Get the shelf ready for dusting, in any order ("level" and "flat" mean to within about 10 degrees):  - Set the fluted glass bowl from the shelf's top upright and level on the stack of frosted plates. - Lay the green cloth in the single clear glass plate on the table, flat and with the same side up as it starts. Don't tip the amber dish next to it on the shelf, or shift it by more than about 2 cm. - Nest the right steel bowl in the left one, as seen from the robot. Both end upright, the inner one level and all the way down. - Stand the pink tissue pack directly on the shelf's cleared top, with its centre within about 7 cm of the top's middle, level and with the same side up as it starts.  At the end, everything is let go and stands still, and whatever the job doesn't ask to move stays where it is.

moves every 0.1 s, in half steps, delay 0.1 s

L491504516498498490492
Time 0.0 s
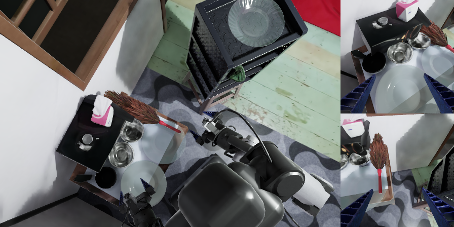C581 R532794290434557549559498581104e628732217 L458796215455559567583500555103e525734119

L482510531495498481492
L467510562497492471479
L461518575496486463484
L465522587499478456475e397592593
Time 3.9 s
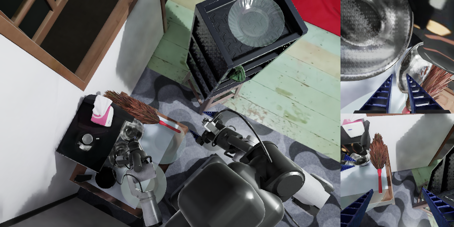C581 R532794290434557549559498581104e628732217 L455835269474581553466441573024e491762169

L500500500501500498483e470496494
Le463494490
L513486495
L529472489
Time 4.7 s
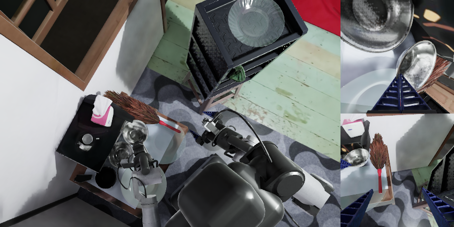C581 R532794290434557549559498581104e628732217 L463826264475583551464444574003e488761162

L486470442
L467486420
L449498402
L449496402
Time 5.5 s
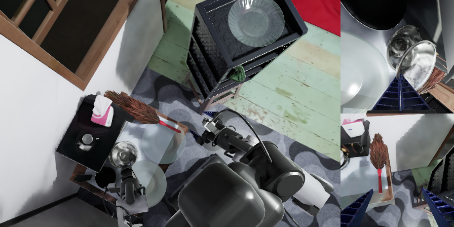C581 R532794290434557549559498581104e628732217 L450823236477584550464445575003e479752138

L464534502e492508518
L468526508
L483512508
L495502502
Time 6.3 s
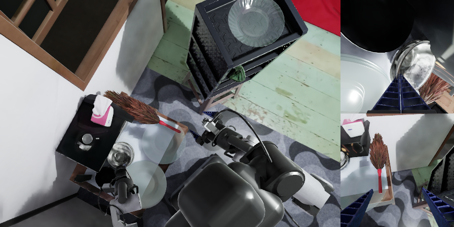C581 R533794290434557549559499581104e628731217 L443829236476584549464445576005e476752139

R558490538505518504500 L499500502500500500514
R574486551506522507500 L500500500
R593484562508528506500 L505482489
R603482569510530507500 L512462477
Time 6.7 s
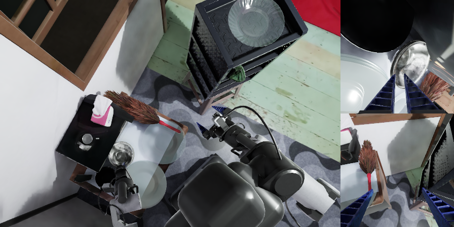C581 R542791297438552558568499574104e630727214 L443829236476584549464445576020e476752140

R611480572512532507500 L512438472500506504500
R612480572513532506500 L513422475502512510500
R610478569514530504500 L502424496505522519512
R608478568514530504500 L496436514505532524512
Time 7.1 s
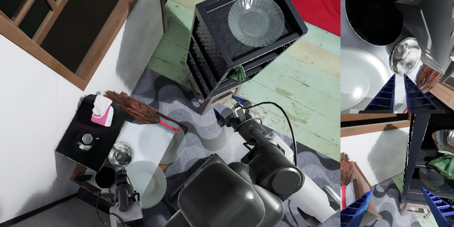C581 R562786311449544574582498557104e630722209 L445818232476583551469444577020e476747132

R592482559512526503500 L488444532506540531517
R576484550512520503500 L484446543508546536511e463478499
R552488536510514502500 L480450546508546538516e459478504
R538494523506510501500 L478454547508546538511
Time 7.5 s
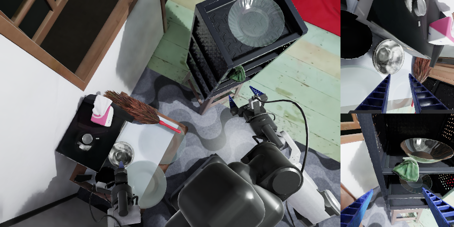C581 R582782324464534587591495540104e627724207 L443805238474573563509437577042e468741130

R517496512 L477462549506546537516
R506498502 L473470547506546537511
L470474548505546539515
L468478549505544539510
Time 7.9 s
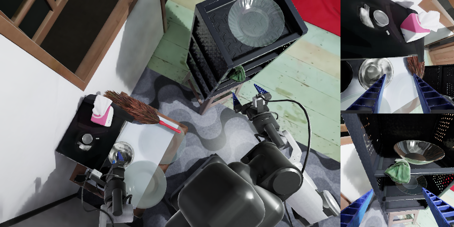C581 R585781326466533588593495537104e626725207 L438797249479563575551442564061e456734133

L466484553505544539540
L464490552504544541535
L459496554504544541523
L457500555502544540505
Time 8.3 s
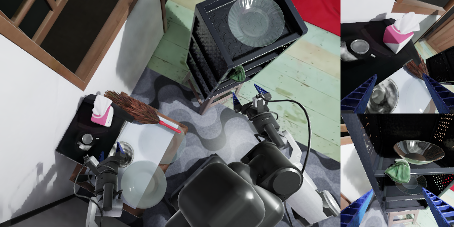C581 R586781326466532588593495537104e626725207 L432793260488555583583459539100e444726142

L451508557501544542500
L450512559503544543500
L450518550501536538500
L456520546501532533500
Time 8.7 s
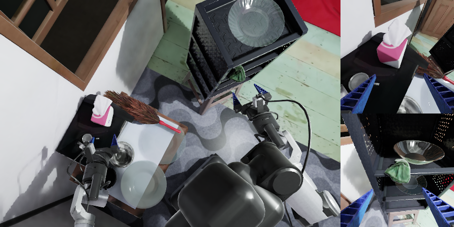C581 R586781326466532588593495537104e626725207 L425794271498550586598482512102e434717158

L469516532500522524500
L473512521500514515500
L487508510499506506500
L495502502
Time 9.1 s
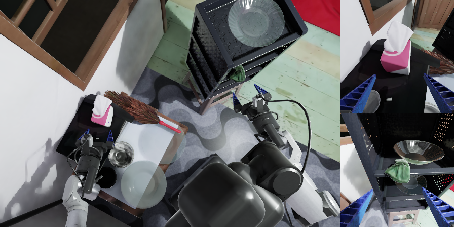C581 R585781326466532588593495537104e626725207 L418797278505550587600499495102e433715172

hold
hold
hold
hold
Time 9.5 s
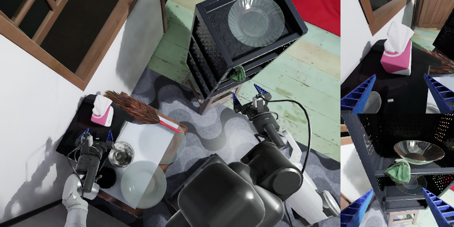C581 R585781326466532588593495537104e626726207 L418797279505550587600500495102e433715173

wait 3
R495504517
R488508532
R481512549500498500500
R480516557
R479514559
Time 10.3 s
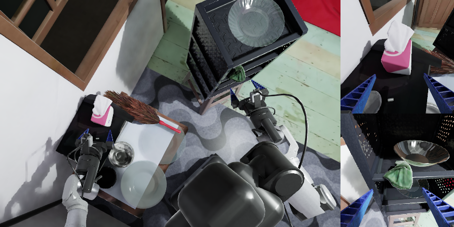C581 R583783333466533588592495538104e626730212 L418797278505550586600500495102e433715173

R479514554500498500500
R484512543
R489508535
R497506518
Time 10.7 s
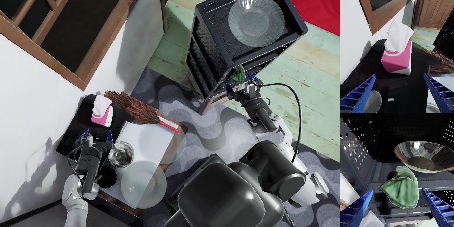C581 R579785342465533588592496539104e625737221 L418797278505550586600500495102e433715173

R501502507
hold
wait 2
R501500503501500498494
R501500503501500498494
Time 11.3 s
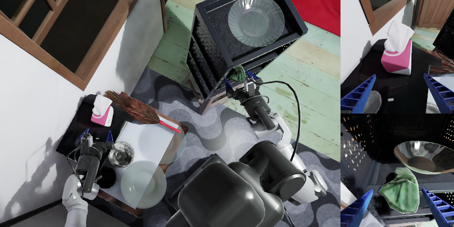C581 R578786344465533588592495539103e625738223 L418797278505550586600500495102e433715173

R499500502500500500487
R500500500500500500487
R500500500500500500487
R502500501500500500487
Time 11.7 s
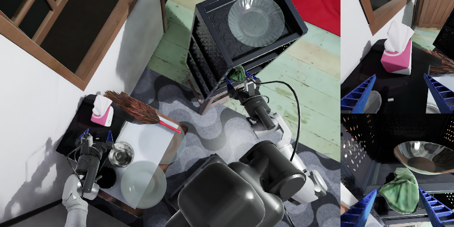C581 R578786344465533588592495539087e625738223 L418797278505550586600500495102e433715173

R502494494500500500487
R506488487500500500487
R504488491500500500489
R503494497500500500494
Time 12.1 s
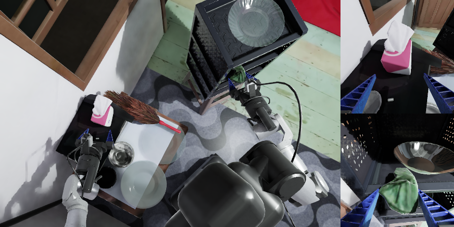C581 R579784343465533588592495539078e626737222 L418797278505550586600500495102e433715173

R500498500500500500494
R500500500500500500494
R500498500500500500504
hold
R508496482
R515494465
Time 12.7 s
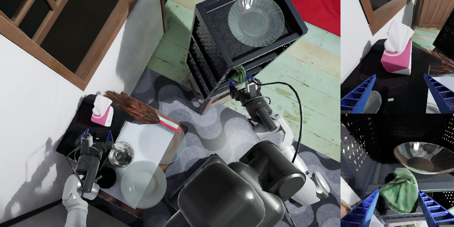C581 R579784342465533588592495539078e626736220 L418797278505550586600500495102e433715173

R522492438
R524488419
R508500412499492497500
R486510416499486497500
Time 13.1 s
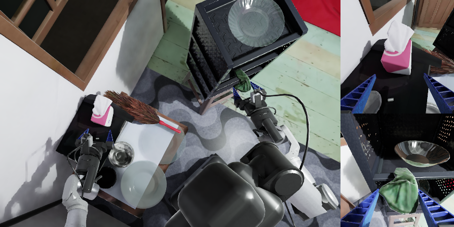C581 R583782329464532587592495540078e628727211 L418797278505550586600500495102e433715173

R452528418496476498500
R427540421496470498500
R413548419496468498500
R408552417494466498500
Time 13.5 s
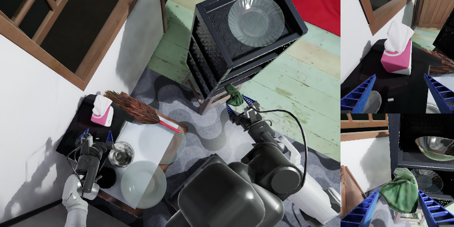C581 R573788313450534579583495555078e631720209 L418797278505550586600500495102e433715173

R400552418494464498500
R398552423497464497500
R396554429497464497500
R393554434496464498500
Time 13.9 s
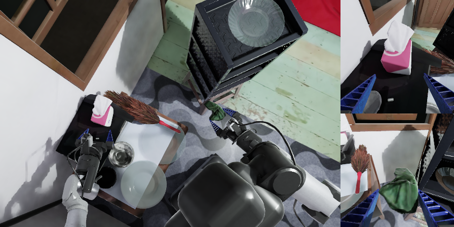C581 R555797298434537566569495572078e632722213 L418797278505550586600500495102e433715173

R390554437497466497500
R388554441497468497500
R388552441497470497500
R391554440498472495500
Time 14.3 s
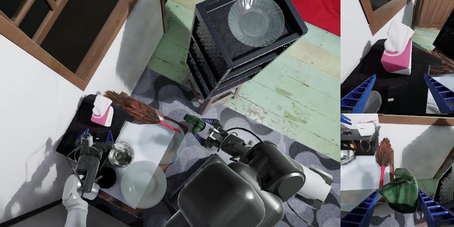C581 R531809284421541545548495588078e629734224 L418797278505550586600500495102e433715173

R390554437497474497500
R390552437499476497500
R395554440500478496500
R402556440498482495500
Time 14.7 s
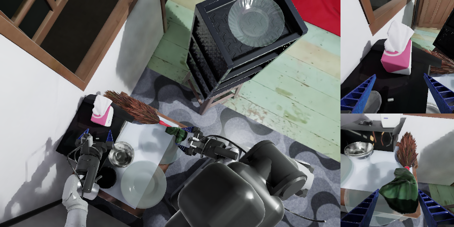C581 R509820271415544530531495595078e619746231 L418797278505550586600500495102e433715173

R429564458499486497500
R454570471498490499500
R481562488
R490544493
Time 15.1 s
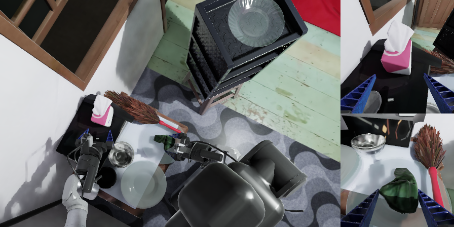C581 R497831264414545523523496597078e607754234 L418797278505550586600500495102e433715173

R498522499
R499508502
R503506499
R503506499
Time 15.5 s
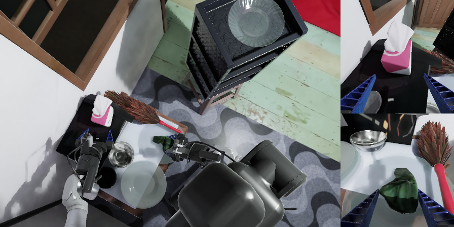C581 R495836263413545522523496597078e603756235 L418797278505550586600500495102e433715173

R503506499
R503506499
R503506499
R504506500
R504504500
R503504499
R503504499
R504504500
R504504500
R502504501501500498521
R502504501501500498521
R500498500500500500515
R497494501
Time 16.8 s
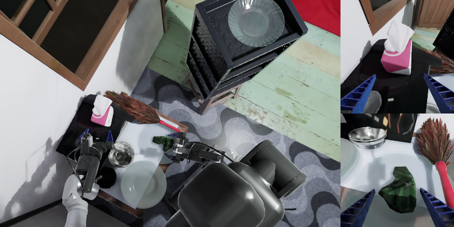C581 R496838263414546522522495597097e603756235 L418797278505550586600500495102e433715173

R494474504
R490452509
R484418521
R483398534503500503500
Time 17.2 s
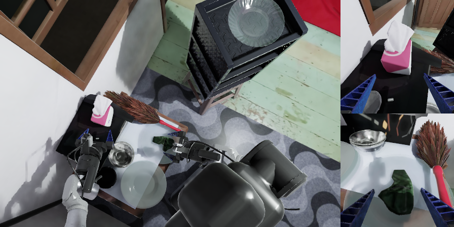C581 R496832265415547522522495597099e606755236 L418797278505550586600500495102e433715173

R490390563506496507490
R500394587508494508490
R508396603511492505485
R507392601509494504490
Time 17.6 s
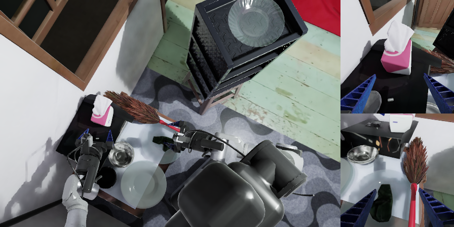C581 R496814278413545521520493598088e615750248 L418797278505550586600500495102e433715173

R511390601510494502486
R513386595510496502491
R517384592509498499488
R517384586510500498492
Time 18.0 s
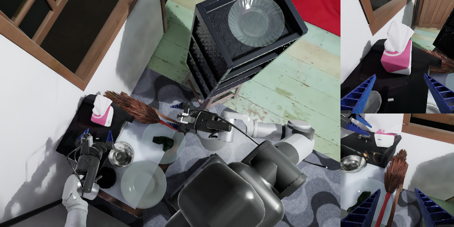C581 R500794299413545522518488598072e622739269 L418797278505550586600500495102e433715173

R520378580511500496488
R522378575509502495492
R525376569509504493490
R528376567508506491493
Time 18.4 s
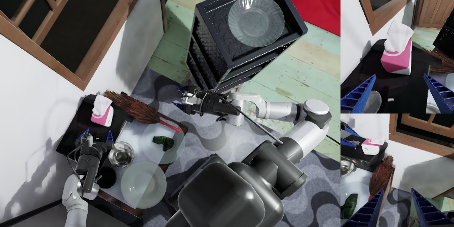C581 R506772316417548526520482596058e627720284 L418797278505550586600500495102e433715173

R531374559507508488491
R533374555508510486494
R538376549509510484492
R544378549508512482494
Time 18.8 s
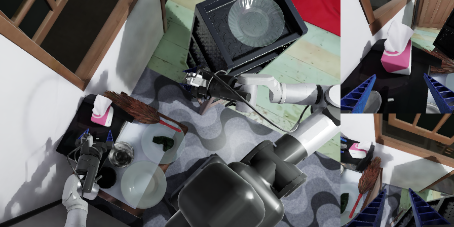C581 R514747330424555535525476594048e629695291 L418797278505550586600500495102e433715173

R557386551508516475492
R569390556507518473494
R588406553507520464493
R602420553505522459495
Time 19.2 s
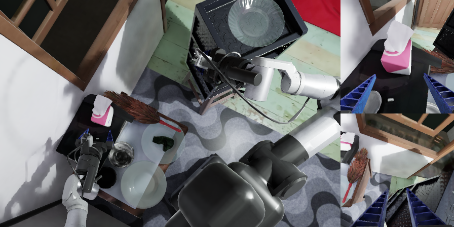C581 R529726341442568545531467589038e629682291 L418797278505550586600500495102e433715173

R611448541503524453495
R618470535504524451500
R620496526501522448500
R619510521499524447500
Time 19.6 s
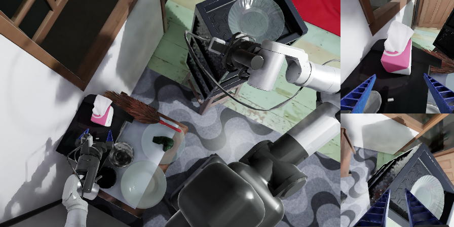C581 R553718349478581554532454583033e625675293 L418797278505550586600500495102e433715173

R605522515498520454500
R589528510498516460500
R564526504497510472500
R543518501497506481500
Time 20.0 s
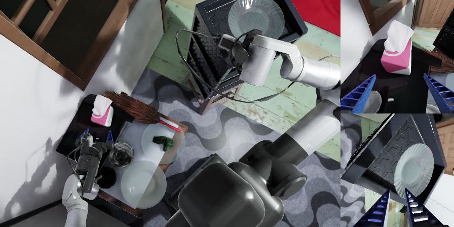C581 R574722352511584554527445579033e622671294 L418797278505550586600500495102e433715173

R520510500499502491500
R504504500
hold
R496502498
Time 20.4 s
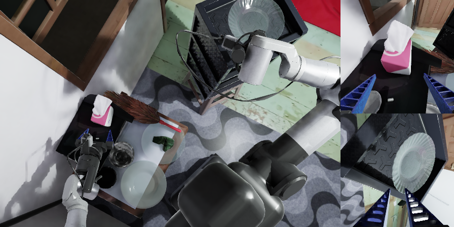C581 R578723353518583553526444579033e621671295 L418797278505550586600500495102e433715173

R496502498
hold
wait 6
R501516509
R503532519
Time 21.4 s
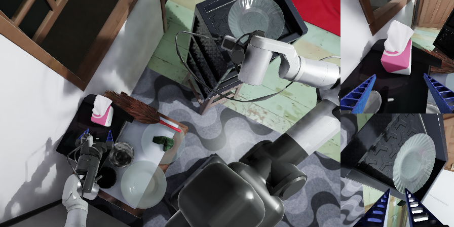C581 R578724353517583553525444579033e621671295 L418797278505550586600500495102e433715173

R507544525
R507550529
R508550527
R509548525
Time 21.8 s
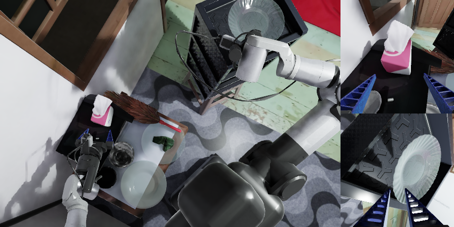C581 R578733358517583553525444579033e621671295 L418797278505550586600500495102e433715173

R508536521
R510528517
R507514509
R505504504
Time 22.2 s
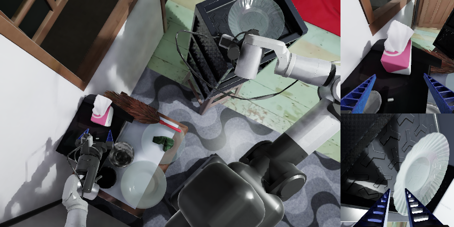C581 R579739362517583553525444579033e620671296 L418797278505550586600500495102e433715173

hold
hold
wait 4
R500500500500502500468
R500500500500502500468
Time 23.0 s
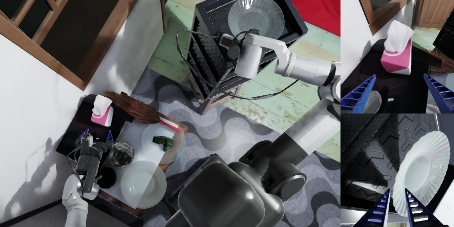C581 R580740362517583553525444579026e620671296 L418797278505550586600500495102e433715173

R500500500500500500481
R499502497500500500487
R501494498505500498487
R501484498513500495487
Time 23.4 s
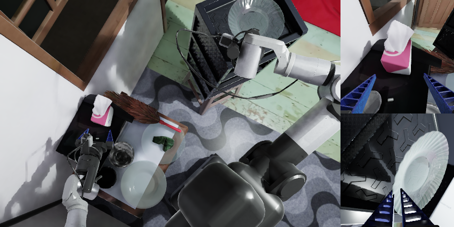C581 R580739363518582554526443578014e619670296 L418797278505550586600500495102e433715173

R499478497518500495490
R497476497520498493489
R494476498520498493491
R494476498520498493493
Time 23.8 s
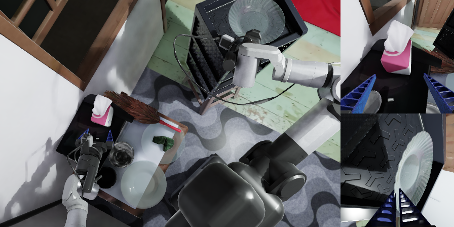C581 R580734363522573565523432569007e619670296 L418797278505550586600500495102e433715173

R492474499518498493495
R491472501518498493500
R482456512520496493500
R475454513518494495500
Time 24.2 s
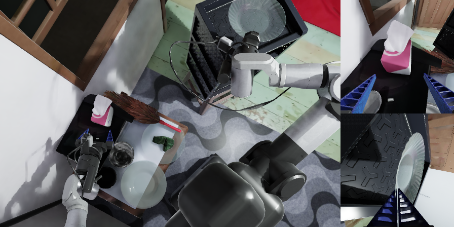C581 R579729363524563574519422560005e617669297 L418797278505550586600500495102e433715173

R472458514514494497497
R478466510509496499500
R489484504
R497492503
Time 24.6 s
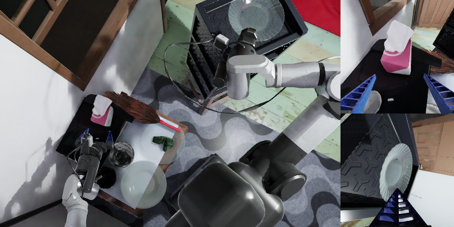C581 R574722365523556579515417554000e614666298 L418797278505550586600500495102e433715173

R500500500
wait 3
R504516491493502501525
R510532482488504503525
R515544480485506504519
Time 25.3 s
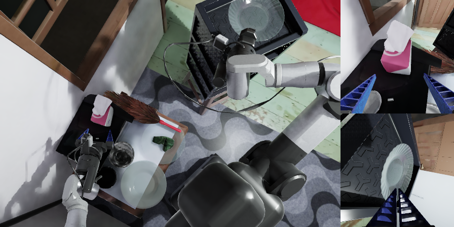C581 R574724364523558578517419556014e614666298 L418797278505550586600500495102e433715173

R516552479482508505500
R515544496488506503500
R516536513495504502500
R515528522
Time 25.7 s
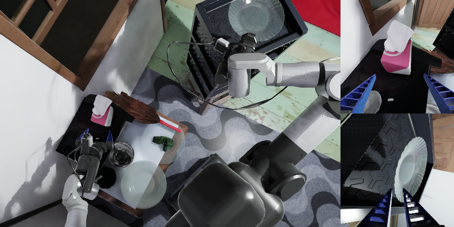C581 R577733362524566571521425563025e615667298 L418797278505550586600500495102e433715173

R514524523
R510520522
R511520520
R509518519
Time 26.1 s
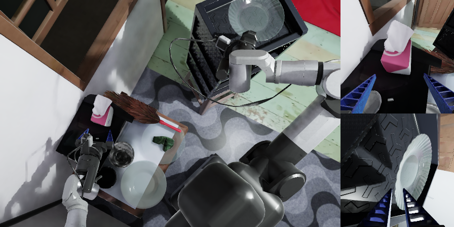C581 R579737367524567571522425563025e615668298 L418797278505550586600500495102e433715173

R508516517
R504510511
R503502503
hold
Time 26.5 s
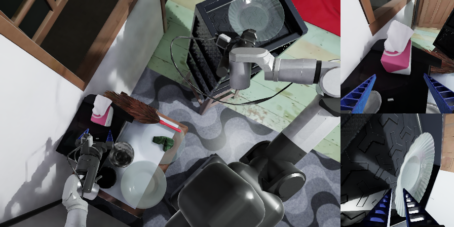C581 R580740369524567570522425563025e614667299 L418797278505550586600500495102e433715173

hold
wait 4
R500500500500500500475
R500502500500500500475
R498502499500500500487
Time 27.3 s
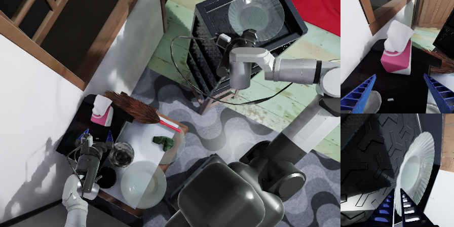C581 R580740370525566571522425563011e614667299 L418797278505550586600500495102e433715173

R498506495497500501493
R500496496503500497493
R501486494511500496493
R501472494513498495493
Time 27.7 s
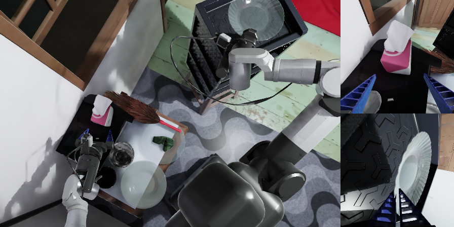C581 R580739370525565572522424561008e613667299 L418797278505550586600500495102e433715173

R501466492514498493495
R498456499513498495500
R493448506512498498500
R484446511508496501500
